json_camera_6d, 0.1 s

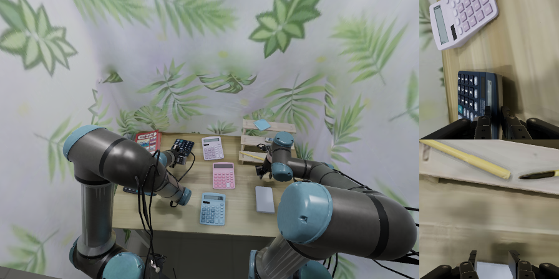R 291 194 1042, -2 64 77, 100 -1 4, 45. L -181 85 1150, 14 -3 99, -20 98 6, 16. Camera 986, 2 -63 -77
{"right": {"position": [0.291, 0.194, 1.042], "rotation": [-0.039, -0.771, 0.635, 0.999, -0.014, 0.043], "gripper": 0.045}, "left": {"position": [-0.181, 0.085, 1.150], "rotation": [0.970, 0.203, -0.135, -0.196, 0.979, 0.059], "gripper": 0.016}}

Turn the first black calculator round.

{"right": {"position": [0.291, 0.194, 1.042], "rotation": [-0.039, -0.772, 0.635, 0.999, -0.014, 0.044], "gripper": 0.044}, "left": {"position": [-0.180, 0.081, 1.144], "rotation": [0.972, 0.196, -0.129, -0.190, 0.980, 0.058], "gripper": 0.000}}
